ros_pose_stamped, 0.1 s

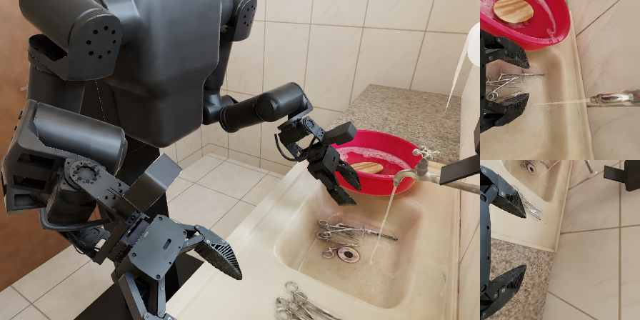R 372 -335 306, 77 22 -60, 25 -97 -2, 95. L 421 217 165, 68 22 -70, 5 -97 -25, 56. Camera 496 -549 675, -44 75 -49, 86 50 0
right_pose: {position: {x: 0.3725, y: -0.3352, z: 0.3059}, orientation: {x: -0.886, y: -0.109, z: -0.445, w: 0.068}}
right_gripper: {position: 0.0946}
left_pose: {position: {x: 0.4206, y: 0.2170, z: 0.1648}, orientation: {x: -0.922, y: 0.024, z: -0.366, w: 0.126}}
left_gripper: {position: 0.0557}

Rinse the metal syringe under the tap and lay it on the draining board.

left_pose: {position: {x: 0.4274, y: 0.2248, z: 0.1311}, orientation: {x: -0.930, y: 0.015, z: -0.339, w: 0.140}}
left_gripper: {position: 0.0502}
